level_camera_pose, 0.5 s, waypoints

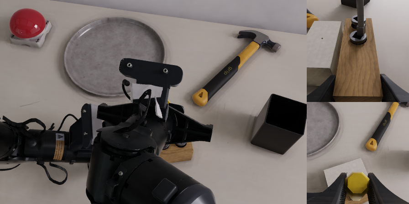R 17 442 247, 22 71 67, 97 -5 -25, 24. L -50 588 233, 87 48 14, 16 -1 -99, 48. Camera 632, 0 86 51, 100 0 0
R504611312522571567597495475024 L488647308587548514516499401048

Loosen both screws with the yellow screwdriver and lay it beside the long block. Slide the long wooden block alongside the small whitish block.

R505608312521570569597497474000 L487647308587548514516499401005
